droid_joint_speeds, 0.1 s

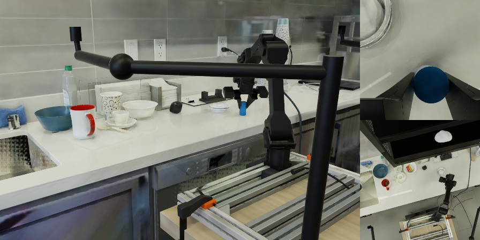R joints -33 110 86 -44 0 0, 374 -245 41, 31 -21 -93, -55 -84 0, 28. Camera -594 855 397, 76 -59 -28, -61 -79 0

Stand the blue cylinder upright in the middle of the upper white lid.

[0.00, -0.01, 0.03, -0.02, 0.00, 0.00, 0.74]
